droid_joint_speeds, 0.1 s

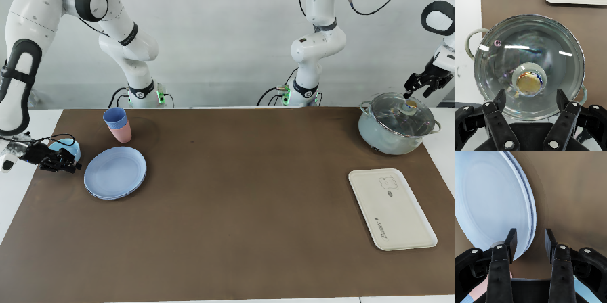R joints -16 18 -15 -111 33 104 -48, 510 -553 69, -7 56 -82, 4 -82 -57, 36. L joints 18 -24 18 -131 6 108 30, 320 696 231, -2 -2 -100, 9 -100 2, 74. Camera 1043 -36 899, -58 4 -81, 3 100 2

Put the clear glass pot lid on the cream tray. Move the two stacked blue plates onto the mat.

[0.00, -0.01, 0.01, -0.01, -0.01, 0.01, 0.01, 0.59, -0.01, 0.01, 0.01, 0.01, -0.01, -0.01, 0.02, 0.16]
